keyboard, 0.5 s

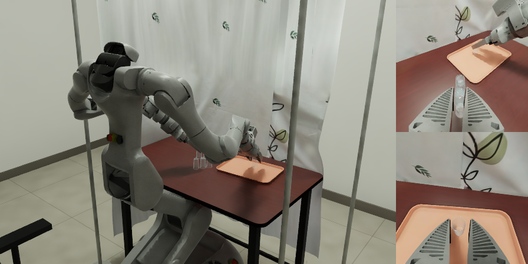R 296 839 1884, 36 71 61, 86 0 -51, 43. L 5 783 1891, 68 71 18, 26 0 -97, 25. Camera 890, 0 34 94, 100 0 0

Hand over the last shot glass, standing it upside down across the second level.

R> x6 L> f4 w1 x1
